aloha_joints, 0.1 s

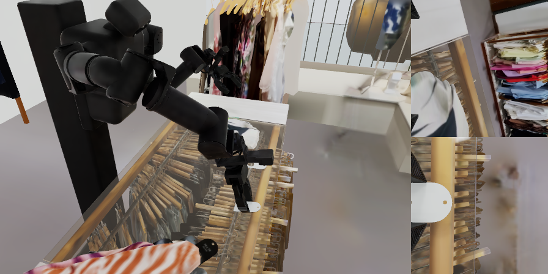R joints 72 -149 -42 -78 -149 25 -28, 573 -223 33, 31 0 -95, 0 -100 0, 49. L joints 3 7 46 -130 -30 47 -91, 382 431 147, 76 -33 -56, -39 -92 1, 103. Camera 660 -958 759, -26 81 -53, 95 30 0
[0.056, 0.126, 0.805, -2.267, -0.525, 0.825, -1.582, 1.00, 1.260, -2.599, -0.724, -1.367, -2.600, 0.438, -0.497, 0.47]

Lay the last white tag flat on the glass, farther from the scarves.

[0.056, 0.126, 0.805, -2.267, -0.525, 0.825, -1.582, 1.00, 1.277, -2.604, -0.723, -1.360, -2.597, 0.428, -0.492, 0.42]
